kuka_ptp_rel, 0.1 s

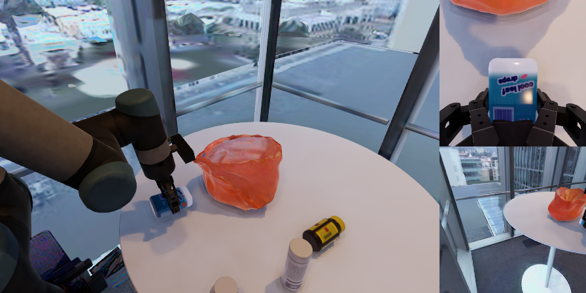R joints -198 -95 148 -151 -90 3, 355 24 50, 12 -5 -99, -36 -93 0, 56. Camera 77 -387 527, 63 55 -54, 65 -76 0

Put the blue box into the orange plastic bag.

PTP_REL {A1 -0.11, A2 -0.67, A3 -0.36, A4 1.10, A5 0.13, A6 -0.99}
GRIP(15.8)
